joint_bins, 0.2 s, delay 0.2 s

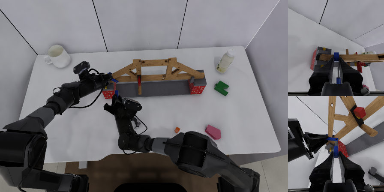R joints 73 134 -84 71 -54 3, 334 156 125, 92 32 -24, 5 -70 -71, 14. L joints -6 93 -50 -89 20 58, 416 196 159, 67 -41 -62, 5 -81 59, 14. Camera -5 23 834, 44 2 -90, 1 -100 -2

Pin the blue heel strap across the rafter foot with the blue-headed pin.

127 131 125 127 129 128 0 128 128 128 128 128 128 0
